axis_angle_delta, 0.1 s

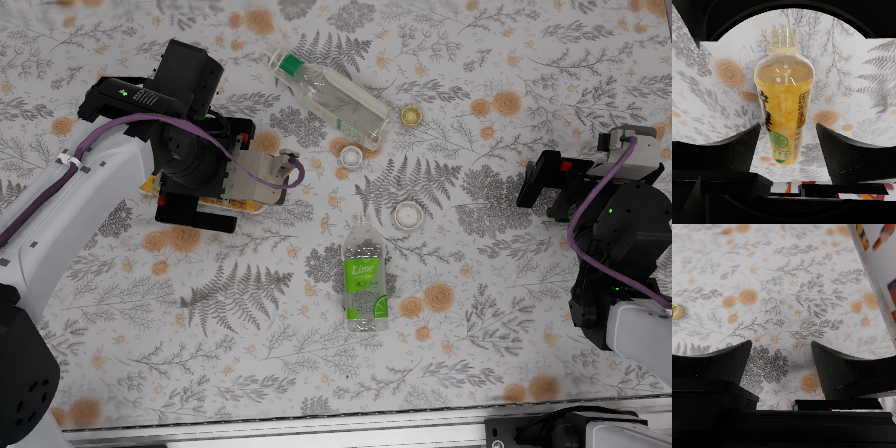R 360 -355 42, 89 -14 -44, -17 -99 -2, 94. L 374 148 41, -3 -20 -98, -97 24 -1, 92. Camera 166 -17 777, 18 -2 -98, -7 -100 1

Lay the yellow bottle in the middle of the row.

right position: 0.0 0.0 0.0
left position: 0.2 -0.4 -1.6; rotation: 0.00 0.90 -0.43 1.2; gripper: 8.0
